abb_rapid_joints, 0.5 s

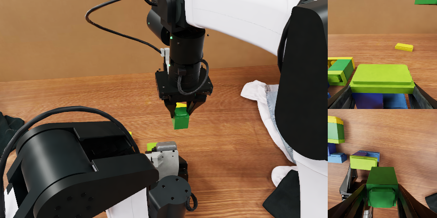R joints 24 111 104 -77 -1 19, 354 -85 166, 7 4 -100, 10 -99 -4, 30. L joints -60 136 44 83 -61 -7, 334 -37 50, 100 3 -8, 3 -100 -1, 61. Camera -56 -36 543, 75 -3 -66, -6 -100 -3
T_ROB_R: MoveAbsJ [24.5,111.2,103.6,-77.2,-0.5,19.0], vmax, fine, tool0;
T_ROB_R: g_MoveTo 30.2;
T_ROB_L: MoveAbsJ [-60.2,135.5,43.6,82.6,-61.4,-7.2], vmax, fine, tool0;
T_ROB_L: g_MoveTo 61.1;

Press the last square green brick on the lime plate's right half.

T_ROB_R: MoveAbsJ [28.2,114.8,98.2,-70.6,-0.3,27.4], vmax, fine, tool0;
T_ROB_R: g_MoveTo 19.4;
T_ROB_L: g_MoveTo 50.6;
